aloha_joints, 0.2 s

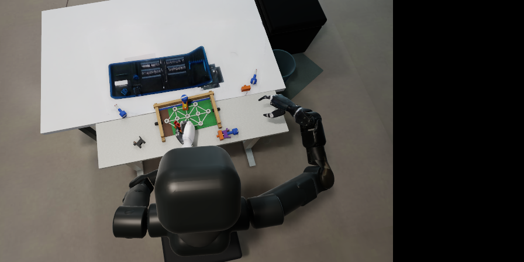R joints -23 -56 6 9 0 -7 45, 440 -338 151, -1 75 -66, 95 22 24, 64, tips -34 77 169, -36 156 179, -33 94 115, -52 95 113, -70 99 108. L joints -23 10 -56 -15 141 -9 -58, 420 60 59, 67 56 -48, 68 -73 10, 14, tips 4 93 163, 5 133 174, 14 99 112, 32 102 111, 50 107 111. Camera 25 -5 1151, 31 -2 -95, -8 -100 -1
[-0.402, 0.168, -0.986, -0.254, 2.453, -0.154, -1.018, 0.17, 0.004, 0.093, 0.163, 0.005, 0.133, 0.174, 0.014, 0.099, 0.112, 0.032, 0.102, 0.111, 0.050, 0.107, 0.111, -0.404, -0.980, 0.106, 0.155, -0.008, -0.120, 0.785, 0.74, -0.034, 0.077, 0.169, -0.036, 0.156, 0.179, -0.033, 0.094, 0.115, -0.052, 0.095, 0.113, -0.070, 0.099, 0.108]

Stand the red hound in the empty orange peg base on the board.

[-0.402, 0.169, -0.989, -0.242, 2.454, -0.148, -1.008, 0.00, 0.004, 0.093, 0.163, 0.005, 0.133, 0.174, 0.014, 0.099, 0.112, 0.032, 0.102, 0.111, 0.050, 0.107, 0.111, -0.404, -0.980, 0.106, 0.155, -0.008, -0.120, 0.785, 0.80, -0.034, 0.077, 0.169, -0.036, 0.156, 0.179, -0.033, 0.094, 0.115, -0.052, 0.095, 0.113, -0.070, 0.099, 0.108]
